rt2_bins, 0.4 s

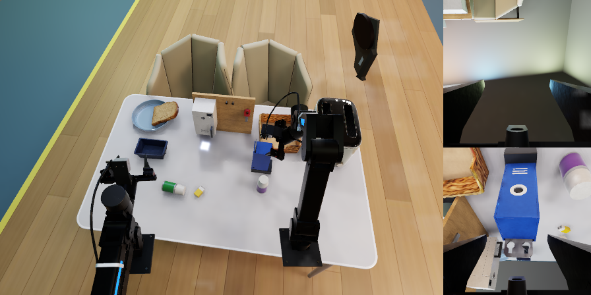R 380 -227 197, 19 49 -85, -96 27 -6, 84. L 245 263 373, 100 2 -7, -1 100 4, 84. Camera -191 -28 1101, 54 0 -84, -4 -100 -3

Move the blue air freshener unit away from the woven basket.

0 132 130 122 123 134 138 0 128 128 128 128 128 128 0
